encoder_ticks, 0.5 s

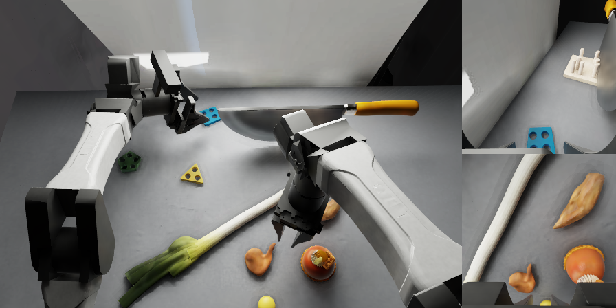R joints 24 126 108 -75 -3 46, 336 -61 77, -7 3 -100, -39 -92 0, 23. L joints 1 157 137 -19 57 37, 638 131 45, 43 -83 -35, -89 -45 -3, 62. Camera 142 32 736, 49 2 -87, 5 -100 0
2318,3486,3280,1191,2014,2571,23,2057,3840,3601,1830,2695,2467,62

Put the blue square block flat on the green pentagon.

2260,3397,3244,1164,2041,2505,23,2038,3899,3665,1822,2664,2439,63
